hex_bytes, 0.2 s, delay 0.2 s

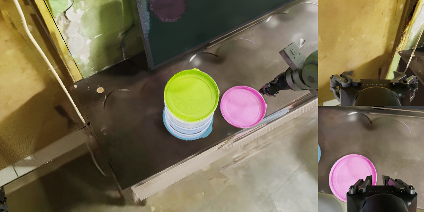R 330 1035 486, -20 94 27, 80 0 59, 26. L -419 865 141, -16 58 80, 98 0 19, 102. Camera 1093, 0 92 38, 100 0 0

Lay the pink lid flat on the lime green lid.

7B87FB8DF7F8814821BF3800800800800800800000
